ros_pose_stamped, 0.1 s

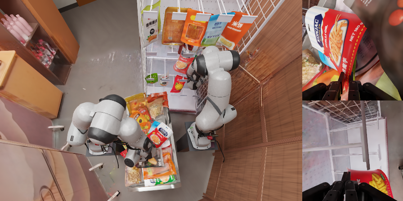R 527 -409 104, 30 -12 -95, -93 20 -32, 2. L -43 29 53, 52 -32 -80, -67 43 -61, 12. Camera -244 9 1275, 42 -3 -91, -5 -100 1
right_pose: {position: {x: 0.5269, y: -0.4094, z: 0.1041}, orientation: {x: -0.615, y: 0.771, z: -0.142, w: 0.081}}
right_gripper: {position: 0.0019}
left_pose: {position: {x: -0.0430, y: 0.0286, z: 0.0532}, orientation: {x: -0.458, y: 0.830, z: -0.278, w: 0.158}}
left_gripper: {position: 0.0122}

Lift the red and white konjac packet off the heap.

right_pose: {position: {x: 0.5383, y: -0.4091, z: 0.0984}, orientation: {x: -0.588, y: 0.791, z: -0.132, w: 0.104}}
right_gripper: {position: 0.0015}
left_pose: {position: {x: -0.0430, y: 0.0286, z: 0.0532}, orientation: {x: -0.457, y: 0.830, z: -0.278, w: 0.158}}
left_gripper: {position: 0.0003}
